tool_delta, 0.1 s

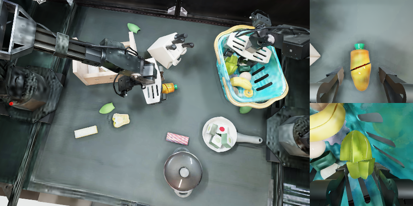R 279 665 333, -15 97 21, -91 -21 35, 41. L 30 693 226, 32 95 5, 12 1 -99, 63. Camera 720, 0 97 24, 100 0 0

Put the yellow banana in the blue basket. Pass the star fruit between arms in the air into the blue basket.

R500500500500500500459 L494498505500498498501
